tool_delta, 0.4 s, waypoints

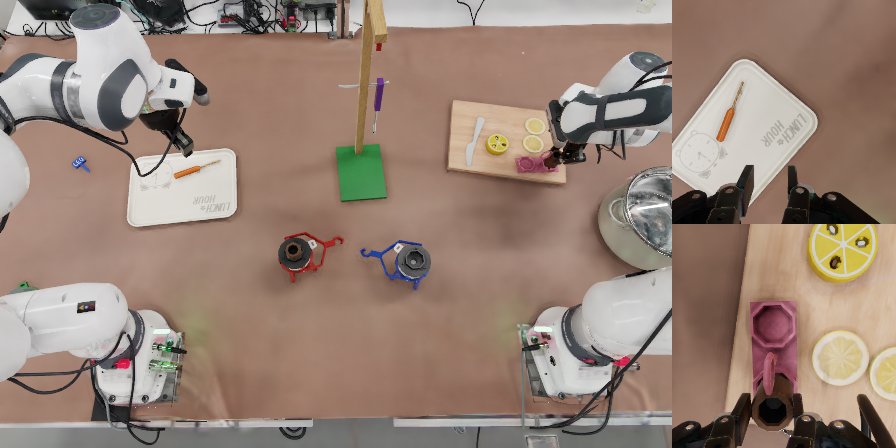R 601 968 571, 0 100 0, -3 0 100, 36. L -357 779 483, 0 100 0, 72 0 -70, 28. Camera 1045, -1 93 36, 100 1 0

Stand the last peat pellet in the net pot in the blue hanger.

R519486425500500500464 L500500500500500500501
